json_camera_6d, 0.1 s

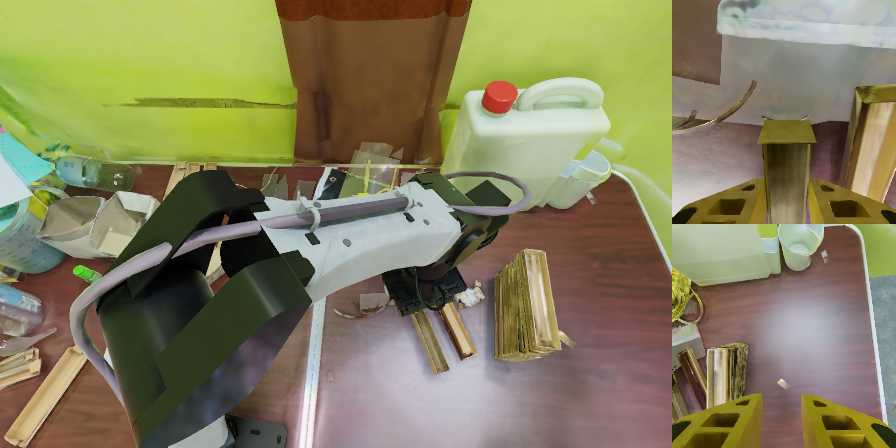R 353 -19 281, 13 2 99, 99 11 -13, 19. L 127 122 532, 10 55 83, 96 -28 7, 19. Camera 575, -7 -50 -87
{"right": {"position": [0.353, -0.019, 0.281], "rotation": [0.108, -0.994, 0.010, 0.986, 0.106, -0.131], "gripper": 0.019}, "left": {"position": [0.127, 0.122, 0.532], "rotation": [-0.272, -0.784, 0.558, 0.957, -0.280, 0.073], "gripper": 0.019}}

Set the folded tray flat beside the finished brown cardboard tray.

{"right": {"position": [0.353, -0.019, 0.281], "rotation": [0.108, -0.994, 0.009, 0.986, 0.106, -0.131], "gripper": 0.020}, "left": {"position": [0.120, 0.136, 0.543], "rotation": [-0.289, -0.774, 0.563, 0.954, -0.280, 0.106], "gripper": 0.016}}
